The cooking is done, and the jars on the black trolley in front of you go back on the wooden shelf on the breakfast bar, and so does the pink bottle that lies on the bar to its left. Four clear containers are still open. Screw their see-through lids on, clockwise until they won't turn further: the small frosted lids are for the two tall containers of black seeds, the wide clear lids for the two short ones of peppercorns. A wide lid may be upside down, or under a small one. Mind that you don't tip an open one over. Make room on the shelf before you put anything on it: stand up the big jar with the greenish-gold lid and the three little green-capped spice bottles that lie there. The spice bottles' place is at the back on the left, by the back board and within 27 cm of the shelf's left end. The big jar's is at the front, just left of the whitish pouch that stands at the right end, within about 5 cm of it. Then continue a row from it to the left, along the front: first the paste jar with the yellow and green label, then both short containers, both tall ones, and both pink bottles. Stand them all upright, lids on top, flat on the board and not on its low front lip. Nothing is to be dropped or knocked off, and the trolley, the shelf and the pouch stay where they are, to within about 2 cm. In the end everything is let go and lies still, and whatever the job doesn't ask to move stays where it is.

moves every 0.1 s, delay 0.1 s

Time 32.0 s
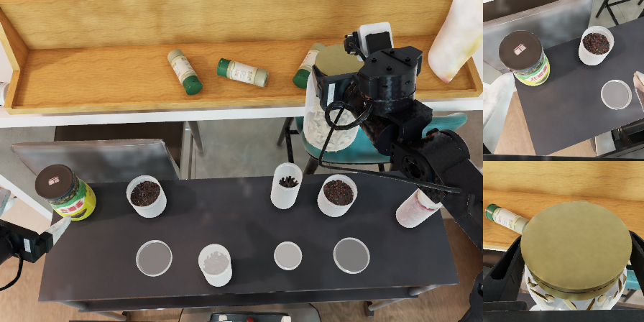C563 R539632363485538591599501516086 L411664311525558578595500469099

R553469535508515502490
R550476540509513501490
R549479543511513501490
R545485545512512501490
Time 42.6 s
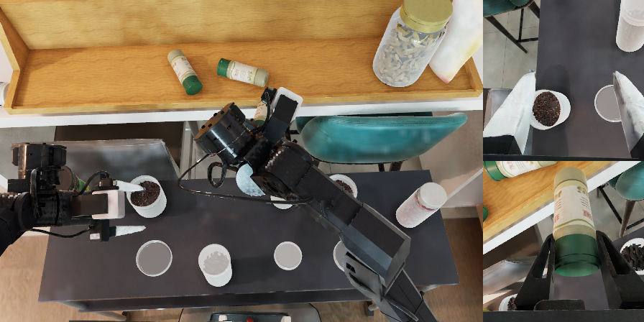C563 R503664349502563578588535469036 L453677316576562522503530405064

R464514457475488525490 L511504501501507501500
R465516459474490525490 L505501500
R464516461472492524490
R465517461471493523490
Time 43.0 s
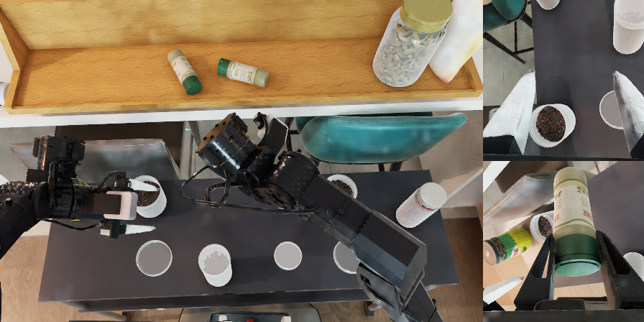C563 R487672331465581547576554463036 L457679316577562516494532405064

R466516466473495520490
R471516468474496516490
R477511476481496512490
R482508483487497509490
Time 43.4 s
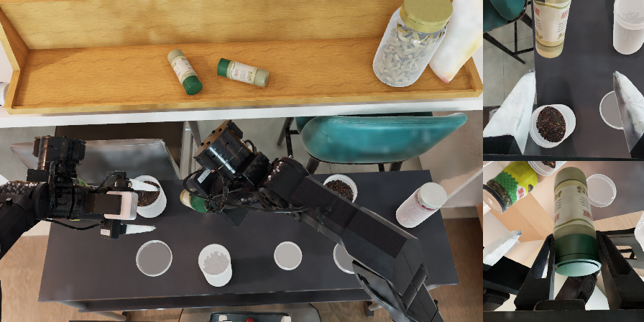C563 R474679318440579513563556446036 L457679316577562516494532405064

R490504491493499505490
R496501497
R498498498
R498497498
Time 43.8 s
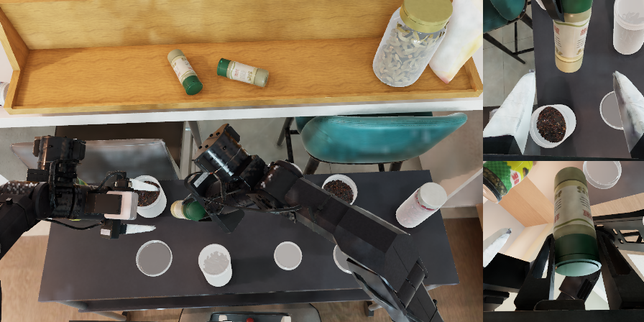C563 R471681315436576505560554441036 L457679316577562516494532405064

R498497498
R497497497
R498497498
R499497499
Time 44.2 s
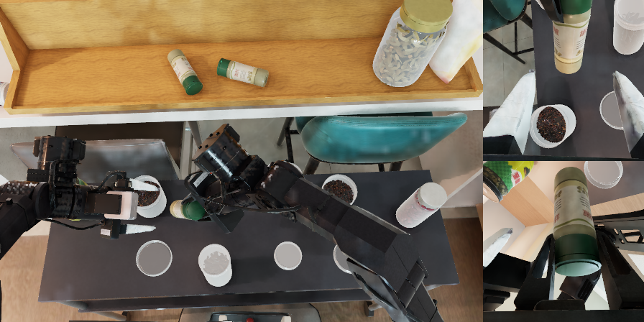C563 R471681315435576505560555441036 L457679316577562516494532405064

R499497499
R500498499
hold
hold
hold
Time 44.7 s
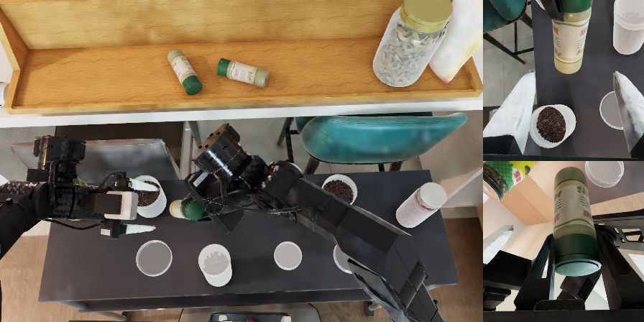C563 R471680315435576505560555442036 L457679316577562516494532405064

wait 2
L507505502500501500500
L514509503
L520516504500502500500
L523520503
